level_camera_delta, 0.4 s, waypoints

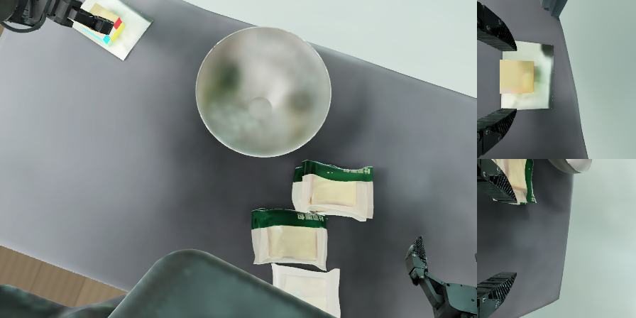R 389 764 -32, 16 60 78, 98 -1 -19, 105. L -325 832 457, 20 93 32, 84 1 -54, 91. Camera 947, 0 99 16, 100 0 0

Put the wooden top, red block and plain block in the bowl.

R500500500500500500500 L497502503500500499499
